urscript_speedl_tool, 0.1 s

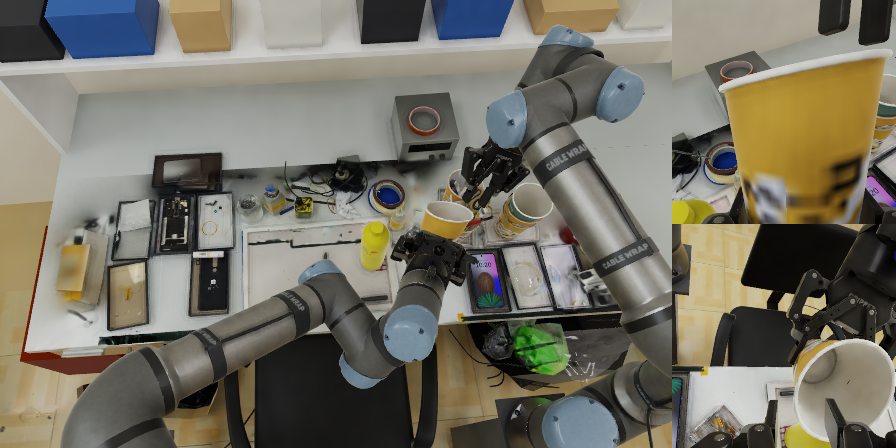R 268 845 440, -37 75 -55, -91 -41 5, 36. L 198 925 381, 29 61 74, 92 4 -39, 70. Camera 1220, 0 91 42, 100 0 0

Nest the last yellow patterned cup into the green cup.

speedl(in_tool([0.001, 0.002, 0.059, 0.02, -0.01, 0.00]), a=5) # right
rq_move(151) # right
speedl(in_tool([0.000, 0.000, 0.000, 0.00, 0.00, 0.00]), a=5) # left
rq_move(167) # left
